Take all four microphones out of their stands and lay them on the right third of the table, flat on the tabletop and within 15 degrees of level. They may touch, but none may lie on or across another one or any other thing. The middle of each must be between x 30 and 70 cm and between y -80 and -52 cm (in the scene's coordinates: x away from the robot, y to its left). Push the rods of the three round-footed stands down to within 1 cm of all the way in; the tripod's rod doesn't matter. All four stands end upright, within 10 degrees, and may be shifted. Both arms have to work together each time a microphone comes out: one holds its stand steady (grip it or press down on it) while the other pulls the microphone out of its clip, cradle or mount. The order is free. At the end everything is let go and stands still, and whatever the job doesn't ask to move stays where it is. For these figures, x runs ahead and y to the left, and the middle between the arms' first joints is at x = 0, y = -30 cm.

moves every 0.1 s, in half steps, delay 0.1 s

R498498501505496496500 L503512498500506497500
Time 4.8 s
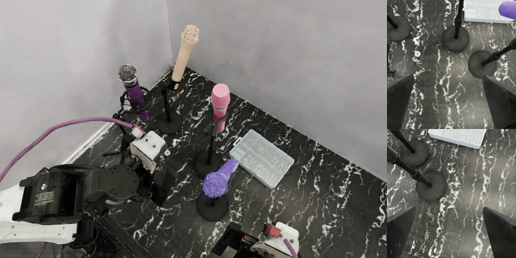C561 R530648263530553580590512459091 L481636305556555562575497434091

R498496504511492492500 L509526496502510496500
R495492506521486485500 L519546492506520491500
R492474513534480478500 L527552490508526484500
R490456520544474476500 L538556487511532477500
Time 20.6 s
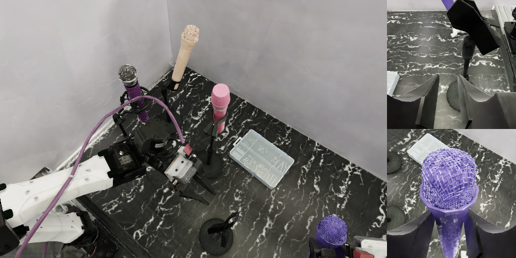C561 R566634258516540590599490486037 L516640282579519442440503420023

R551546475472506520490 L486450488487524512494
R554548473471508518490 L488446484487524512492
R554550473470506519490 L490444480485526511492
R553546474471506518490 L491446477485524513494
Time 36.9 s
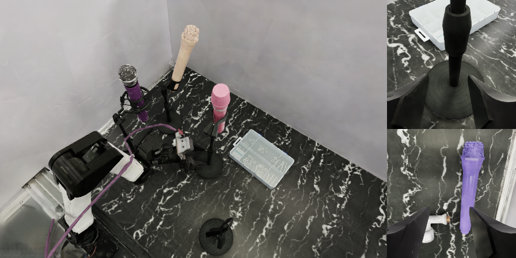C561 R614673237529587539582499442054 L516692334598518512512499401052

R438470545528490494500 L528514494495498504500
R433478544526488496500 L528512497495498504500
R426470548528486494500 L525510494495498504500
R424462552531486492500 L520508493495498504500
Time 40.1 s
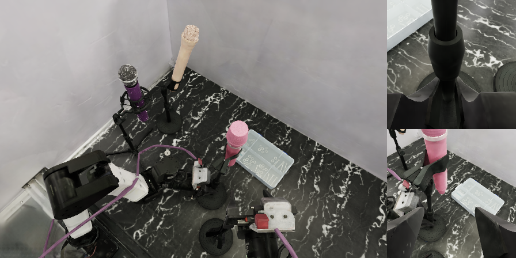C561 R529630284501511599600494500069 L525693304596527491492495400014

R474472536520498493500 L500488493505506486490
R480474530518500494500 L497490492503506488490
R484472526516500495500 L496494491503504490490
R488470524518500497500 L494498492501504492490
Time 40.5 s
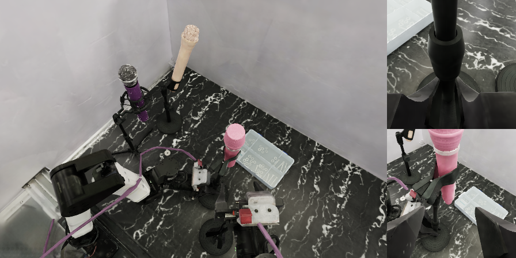C561 R524629288498507600600491502069 L526693304597524491491497400014

R488470524518500497500 L494500492500504493490
R488474524515500497500 L493504493501504494490
R485476523515498497500 L491508491499504496490
R486478522515500497500 L491510491
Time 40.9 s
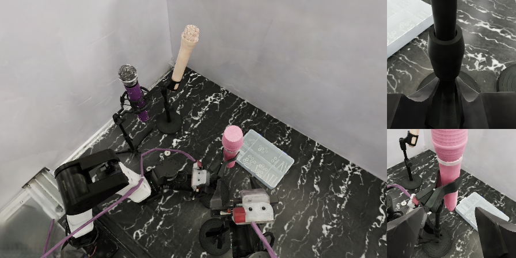C561 R522628290497503600599490503069 L527693304597522491491498400014

R493480517513500498500 L490510490
R496482515512500499500 L489510491
R499484513509502499500 L489510491
R499484513509502499500 L487510489
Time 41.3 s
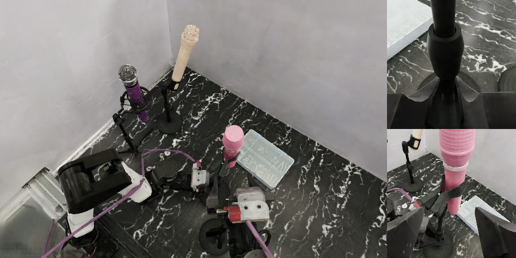C561 R521627291496501600599489504069 L527693304598520491491499400014

R501486512509502499500 L487510489
R500488510507502500500 L489510491
R499490508507502500500 L489510491
R499492506 L493510493
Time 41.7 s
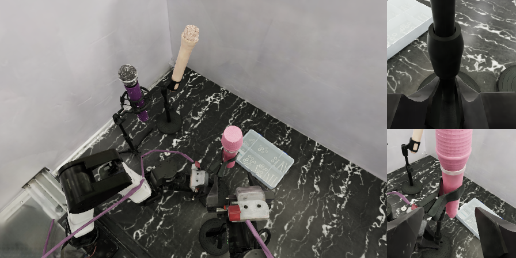C561 R521626292497499600599489503069 L526693304598519491491499400014

R500492503 L494510495
R501496502 L495510496
L496510498
L496510498
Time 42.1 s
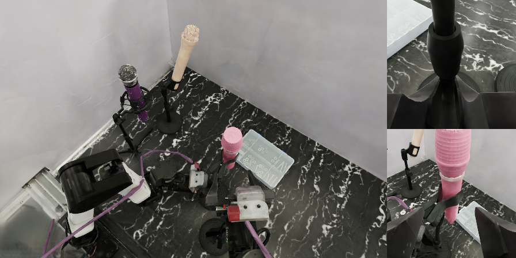C561 R521624293497496600599489502069 L526693303598519490490499401014

R500504500 L498510497
R500504500 L498510497
R500504500 L496508498
R500504500 L496508498
L496508498
L496508498
L497508500
L497508500
L497508500
L499506498
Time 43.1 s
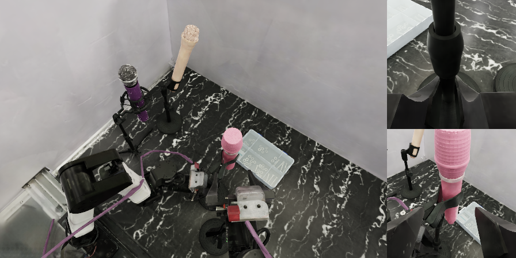C561 R521624293497496600599489502069 L526693303598519489489499401014

L497506500
L497506500
L497506500
L499504498
L499506498
L499506498
L498504501
L498504501
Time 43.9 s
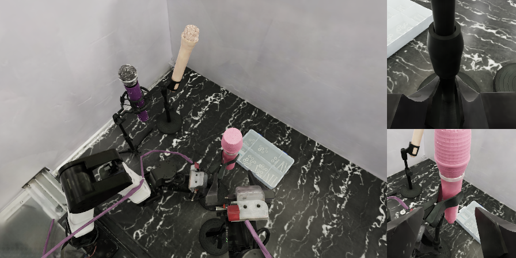C561 R521625293497497600599488502069 L526693303598519488489499401014

L497504500
R501496522 L500502500
R503494542 L500500500500500500490
R502492568
R502498578
R506502573
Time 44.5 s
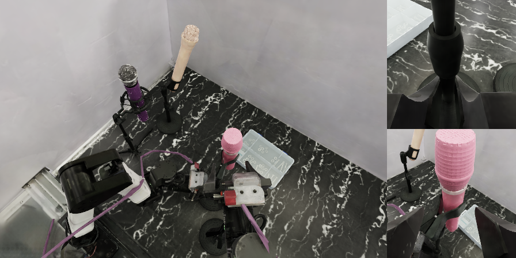C561 R520624300497497600599488502069 L526693303598519488488499401014

R506504563
R505504541
R503498528
R504492512503496500460
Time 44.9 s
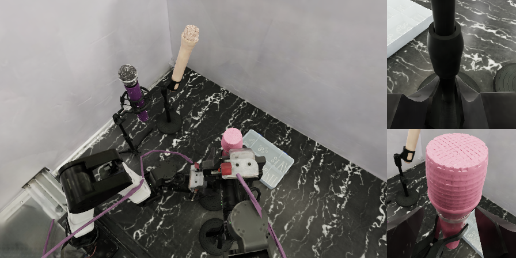C561 R520627310498499600599488502069 L526693303598519488488499401014

R505486506504496499460
R504486502504496499460
R500488500503496500460
R498488501503496500460
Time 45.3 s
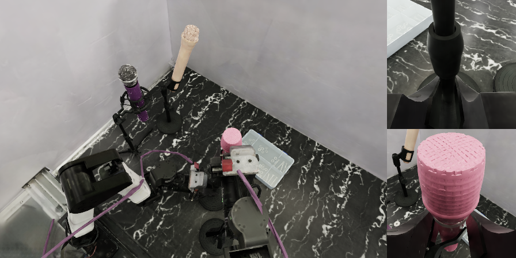C561 R521627311498499600599488502042 L526693303598519488488499401014

R500488500504496499460
R500488500
R498488501
R498490501
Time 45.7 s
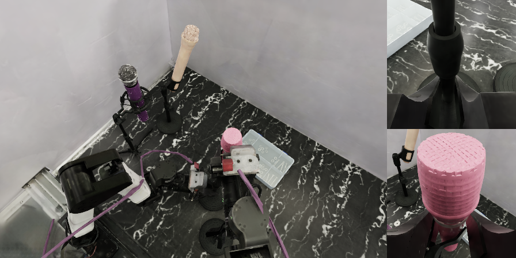C561 R521627311498500600599488502042 L526693303598519488488499401014

R498490501
R496466495508498501490 L497510500498500504490
R494442492513498501490 L493522497496500508490
R493416487514498502490 L493526497494500509490
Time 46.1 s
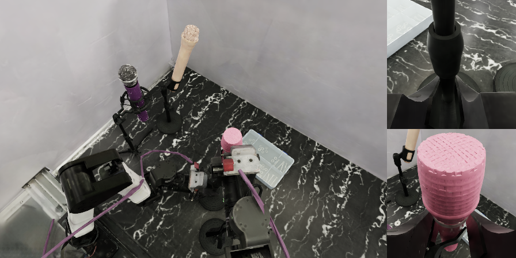C561 R521627311497500600599488503042 L526693303598519488488499401014

R491390484517498503490 L492530496494500512490
R489366481518498502490 L490530497494500512490
R486340481524500502490 L490532497494498512490
R489342481530500503490 L490532497494498512490
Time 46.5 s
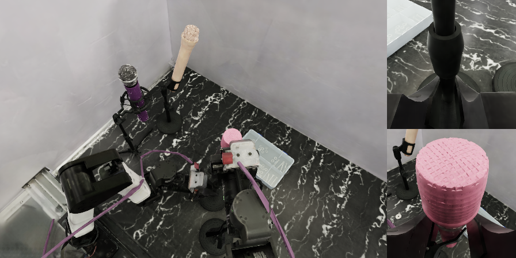C561 R521626311497507600599488504039 L526693302597519487487499401014

R490354480534500505466 L490532500494496512490
R492344481534502505465 L491528501494496512490
R492344481536502506465 L491528501494496512490
R492344481538502505490 L491530501494496512490
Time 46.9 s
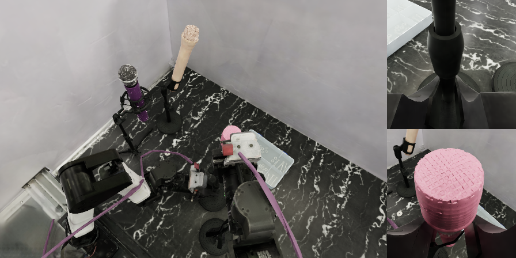C561 R521622311497512599599487505036 L526693302597519487487499401014

R490332480539502506490 L493526500495498511490
R499358488525504504490 L494522502496496508490
R505356496518504504490 L497516502497496507490
R515382514511504505490 L498512504498496504490
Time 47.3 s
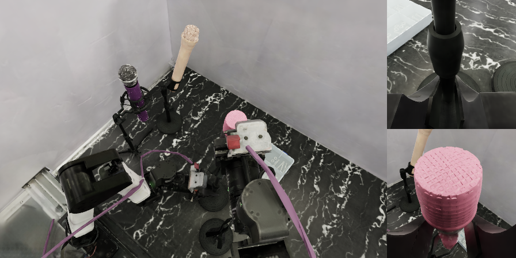C561 R520603311496500600599487504036 L526693302597519487487499401014

R519436523 L499510506
R522504534482504503490 L499508508
R521554536472504503490 L499508506
R519564533471504501490 L500506507498496501490
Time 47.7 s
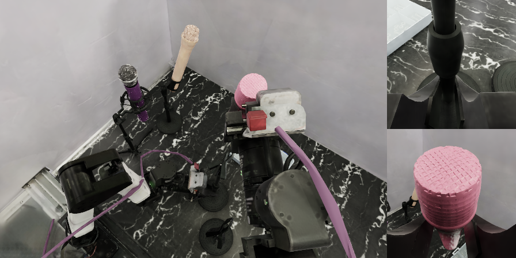C561 R522582314495486599599487503035 L526693302597519487487499401014

R515556524475504503490 L500504507
R516530515484504505490 L500502507
R517520513488506504490 L502502506
R517520513489506505490 L502500506500496500490
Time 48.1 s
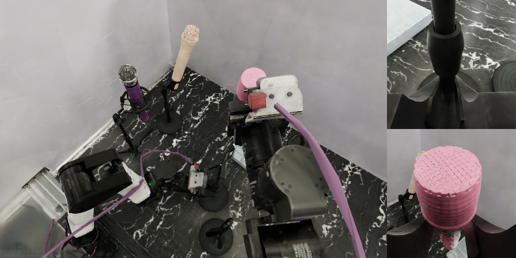C561 R524585317494493600599486505035 L526693302597519487487499401014

R516524515488506504490 L502500506
R517528517488504504490 L502498506
R515532514486506505490 L502498506
R511536509486506505490 L502498506
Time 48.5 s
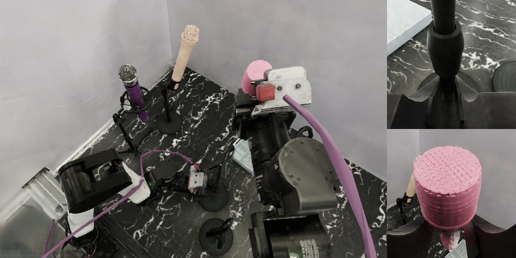C561 R526583319494492600599486505035 L526693302597519487487499401014

R506532505486506505490 L502498506
R502530503489504505490 L503498508
R502528503489506505490 L501498509
R504530505489506505490 L503498508500496500536
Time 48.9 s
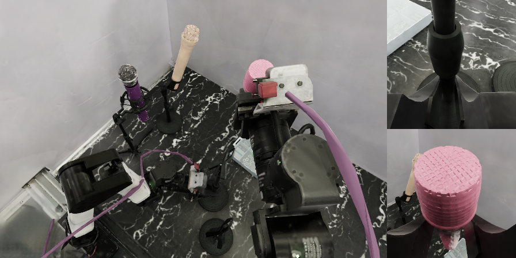C561 R526584319494493600599486505035 L526693302597519487487499401014

R505530504489506505490 L502498506502496499536
R504524505491504504490 L504496505500498497532
R504518505494504502490 L517458513512498482500
R502514503 L525438517514500475500
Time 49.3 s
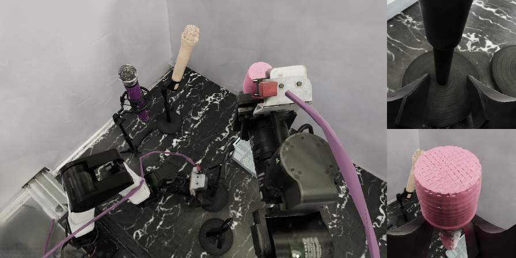C561 R526586319495497600599488505035 L522702301595530487489491401048

R501506502 L525438514514500475500
R498502501 L525438514514500475500
L524440512514500475500
R497496500 L522444514512500476500
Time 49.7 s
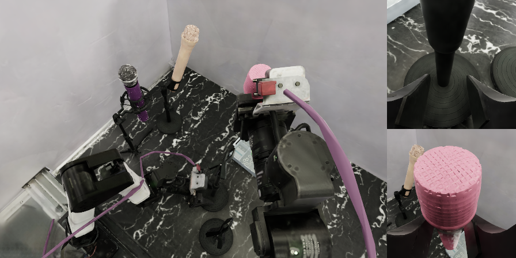C561 R527588320497499600599488503035 L523701301595528487489492401048

L516454508510500480500
R500496500 L511468505508500487500
R500496500 L506480501504500492500
R500496500 L501490502
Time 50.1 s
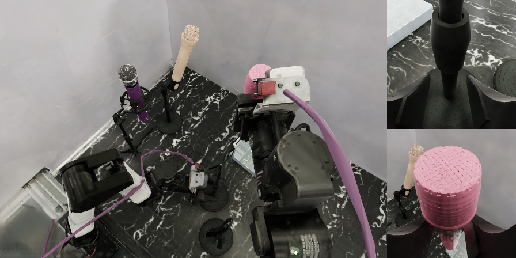C561 R527588320497499600599488503035 L525695303597521488489497401048

R497494500 L500496503
R499492498 L498498501
R499492498
R499492498 L499504498
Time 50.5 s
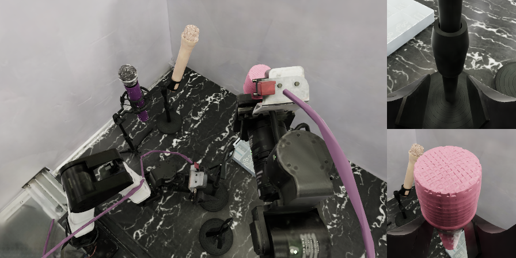C561 R527588320497499600599488503035 L526694303598519489489499401048

R499492498 L499506498
R499494498 L499508498
R500494500 L499508498
R499494498 L497508500
L497508500
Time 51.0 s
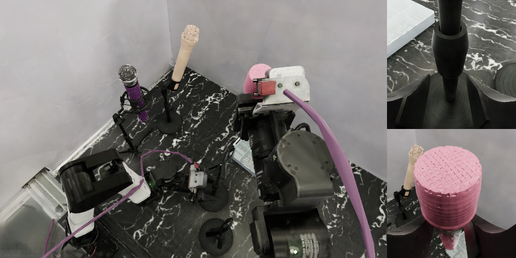C561 R527588320497498600599488503035 L526693303598519489489499401048

L497508500
L499506498
R516510491495502504490 L487496499500502503500
R533524481491506504490 L478484501500504503500
R552542470483510507490 L467468502500506503500
R572542456480512510490 L456458500500508503500
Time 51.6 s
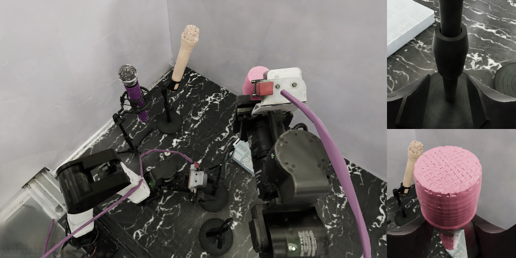C561 R528592320497503600599488503035 L525691303598519489489499401048

R576522448484514512490 L449466498499510506500
R573522440482514513490 L447474492497512510500
R566534437478512514490 L447478489497514512500
R563552440473510514490 L446478487497516512500
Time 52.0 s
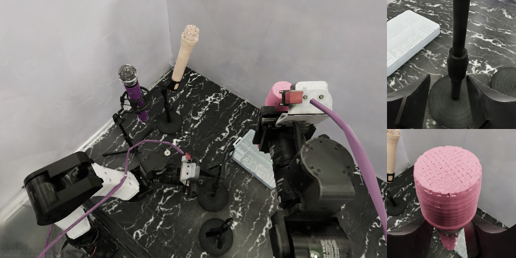C561 R539598316505510599600491496035 L521681306598516488488500401048

R549546452478508514490 L455492486497514512500
R550552454475508513490 L459492488497514512500
R548554450475508513490 L463492487495514514500
R555560443472510516490 L463476493497514512500
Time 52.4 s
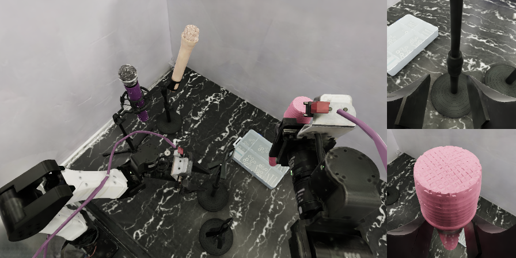C561 R549605310510520597599495491035 L515674305597518485484500401048

R546548447478508514490 L472474496499512508500
R547546446478510514490 L479464498500514507500
R546548444476510515490 L479466498499514508500
R553556440472510516490 L476460500499516508500
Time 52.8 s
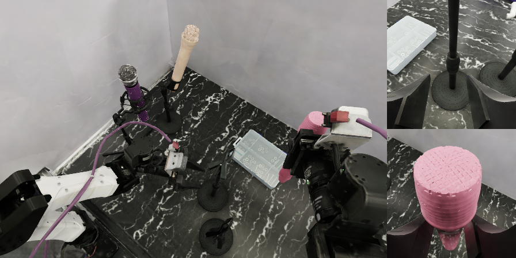C561 R556611306514530594599497486035 L512668306596520482482500402048

R543546447476510515490 L477468499499514506500
R545552446476510515490 L479464498498514504490
R542558442475510516490 L482464498496516505490
R549564438470510517490 L480452502495516506493
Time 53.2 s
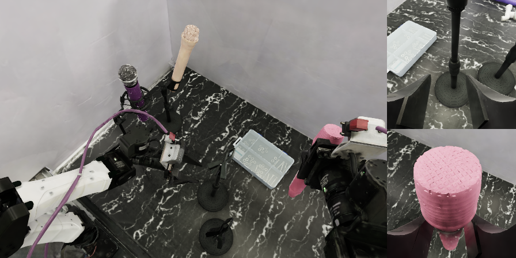C561 R565619300518540590598500480035 L510660307595521479478499402043

R541548443476510515490 L484456502498514504500
R541548443476510515490 L483454500498516504491
R540556446475508516490 L483458497496518505491
R548568440470510517490 L484450505496518505493
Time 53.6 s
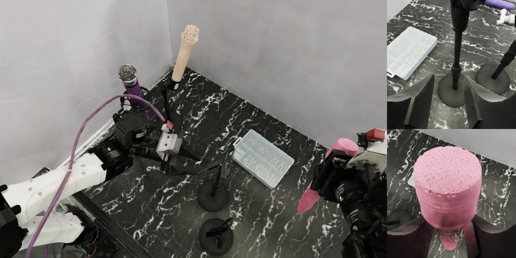C561 R573625294521549584597502474035 L508651309595521475475500403034

R541562448473508514490 L485462503495516504500
R542570449471508514490 L488468501494518505491
R542580452467508516490 L490472500490518507491
R550592449464508519490 L492458506491520504493
